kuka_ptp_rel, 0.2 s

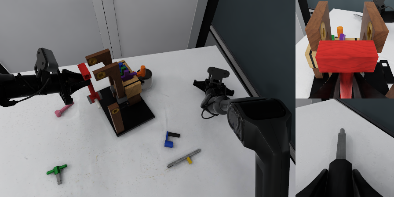R joints -4 139 -74 41 -36 -19, 556 -432 30, 76 -46 -45, -52 -86 1, 26. L joints -3 120 -92 -77 60 95, 487 82 216, 34 -86 -38, -93 -37 0, 16. Camera 81 -54 646, 57 -9 -81, -16 -99 0

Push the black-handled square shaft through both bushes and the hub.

R: PTP_REL {A1 3.81, A2 -6.38, A3 4.76, A4 4.38, A5 -0.97, A6 -3.34}
R: GRIP(0.0)
L: GRIP(0.0)
